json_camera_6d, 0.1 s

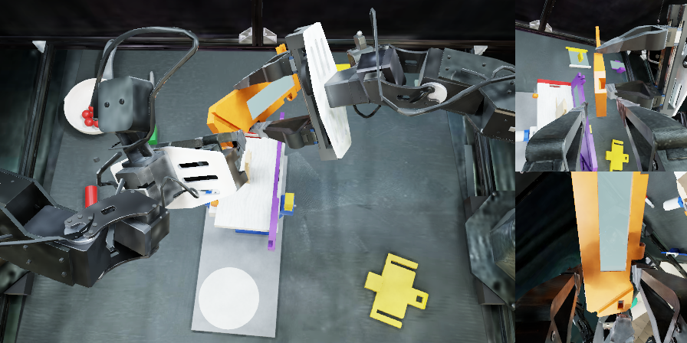R -10 -81 597, -83 5 56, 30 88 37, 48. L -37 -35 562, 47 -49 74, 82 -7 -57, 29. Camera 868, -1 -35 -94
{"right": {"position": [-0.010, -0.081, 0.597], "rotation": [0.474, -0.479, 0.738, 0.303, 0.876, 0.374], "gripper": 0.048}, "left": {"position": [-0.037, -0.035, 0.562], "rotation": [-0.328, -0.870, -0.369, 0.822, -0.070, -0.566], "gripper": 0.029}}

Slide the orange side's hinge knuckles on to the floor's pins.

{"right": {"position": [-0.010, -0.081, 0.597], "rotation": [0.475, -0.479, 0.738, 0.303, 0.876, 0.374], "gripper": 0.003}, "left": {"position": [-0.029, -0.040, 0.575], "rotation": [-0.322, -0.873, -0.367, 0.826, -0.069, -0.560], "gripper": 0.029}}
